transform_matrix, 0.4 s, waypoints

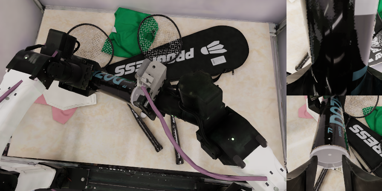R 275 26 294, 33 84 -43, 92 -39 -4, 41. L 347 190 173, 26 -15 -95, 94 -20 29, 62. Camera 149 3 776, 25 3 -97, 10 -99 -1
right matrix: 0.200 0.921 0.335 0.275 0.387 -0.388 0.836 0.026 0.900 -0.038 -0.434 0.294; gripper: 0.041
left matrix: 0.236 0.937 0.259 0.347 0.968 -0.202 -0.150 0.190 -0.088 0.286 -0.954 0.173; gripper: 0.062

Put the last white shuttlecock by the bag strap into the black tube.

right matrix: 0.200 0.921 0.336 0.277 0.468 -0.391 0.793 0.032 0.861 -0.001 -0.509 0.284; gripper: 0.053
left matrix: 0.251 0.936 0.249 0.345 0.963 -0.216 -0.160 0.187 -0.096 0.280 -0.955 0.174; gripper: 0.020
